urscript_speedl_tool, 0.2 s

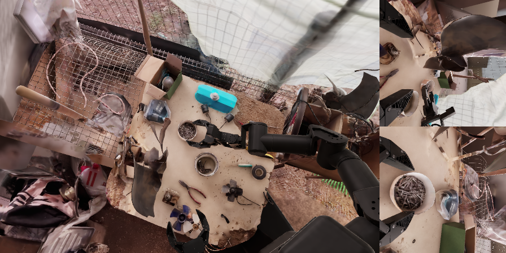R -10 1051 233, -82 51 28, 32 0 95, 90. L -42 897 -117, -38 26 89, 92 0 39, 108. Camera 1088, -1 97 24, 100 1 0

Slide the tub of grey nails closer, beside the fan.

speedl(in_tool([-0.009, 0.001, -0.001, -0.01, -0.04, -0.01]), a=5) # right
rq_move(0) # right
speedl(in_tool([0.000, 0.000, 0.000, 0.00, 0.00, 0.00]), a=5) # left
rq_move(0) # left
